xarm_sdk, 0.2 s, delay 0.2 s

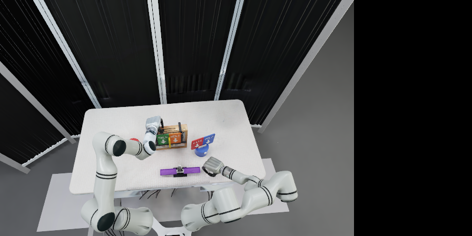R 261 -241 22, -34 33 -88, 70 71 0, 0, tips -12 101 98, -31 107 129, -29 87 77, -41 86 60, -60 81 54. L 478 11 222, 2 -64 -77, 100 3 0, 9, tips 14 97 104, 40 108 134, 36 84 80, 49 85 63, 64 81 53. Camera -121 -46 1233, 55 -2 -83, -6 -100 -1
right.set_servo_cartesian([261.0, -240.7, 22.3, -179.9, -28.3, 135.3])
right.set_gripper_position(0)
right.move_thumb(-11.9, 101.5, 97.9)
right.move_index(-30.6, 107.0, 128.6)
right.move_middle(-28.6, 86.8, 77.4)
right.move_ring(-40.9, 85.9, 60.0)
right.move_little(-59.8, 80.7, 54.4)
left.set_servo_cartesian([477.7, 11.4, 222.5, -179.7, 39.9, 92.2])
left.set_gripper_position(78)
left.move_thumb(14.1, 97.1, 104.4)
left.move_index(40.1, 107.6, 134.1)
left.move_middle(35.5, 84.2, 80.4)
left.move_ring(48.5, 85.3, 63.3)
left.move_little(64.3, 81.2, 53.4)

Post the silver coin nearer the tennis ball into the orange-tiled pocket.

right.set_servo_cartesian([261.1, -240.5, 22.4, -180.0, -28.2, 135.3])
right.move_thumb(-12.1, 101.3, 98.4)
right.move_index(-30.5, 106.4, 128.2)
right.move_little(-59.9, 80.7, 54.5)
left.set_servo_cartesian([477.9, 11.3, 241.1, -179.6, 39.9, 92.2])
left.set_gripper_position(133)
left.move_little(64.2, 81.2, 53.3)
